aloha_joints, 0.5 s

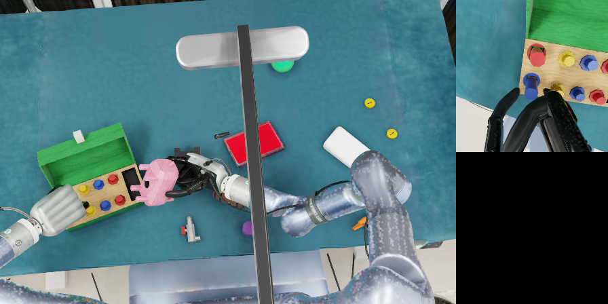R joints 64 -106 8 -77 -66 42 68, 327 134 140, -25 92 32, 87 35 -34, 59, tips -12 86 129, -24 135 147, -24 78 85, -39 80 71, -56 81 63. L joints -25 -66 10 -68 120 70 23, 306 367 68, 0 0 -100, 44 -90 -1, 32, tips 32 91 123, 54 122 141, 40 78 77, 54 79 64, 69 81 54. Camera -60 29 1331, 35 -3 -94, -9 -100 0
[-0.445, -1.150, 0.170, -1.195, 2.093, 1.225, 0.407, 0.31, 0.032, 0.091, 0.123, 0.054, 0.122, 0.141, 0.040, 0.078, 0.077, 0.054, 0.079, 0.064, 0.069, 0.081, 0.054, 1.120, -1.848, 0.145, -1.347, -1.158, 0.736, 1.195, 0.58, -0.012, 0.086, 0.129, -0.024, 0.135, 0.147, -0.024, 0.078, 0.085, -0.039, 0.080, 0.071, -0.056, 0.081, 0.063]

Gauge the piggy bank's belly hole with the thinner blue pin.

[-0.438, -1.175, 0.167, -1.178, 2.084, 1.220, 0.413, 0.00, 0.029, 0.095, 0.117, 0.053, 0.114, 0.138, 0.040, 0.078, 0.077, 0.054, 0.079, 0.064, 0.069, 0.081, 0.054, 1.120, -1.848, 0.145, -1.347, -1.158, 0.736, 1.195, 0.14, -0.012, 0.086, 0.129, -0.024, 0.135, 0.147, -0.024, 0.078, 0.085, -0.039, 0.080, 0.071, -0.056, 0.081, 0.063]
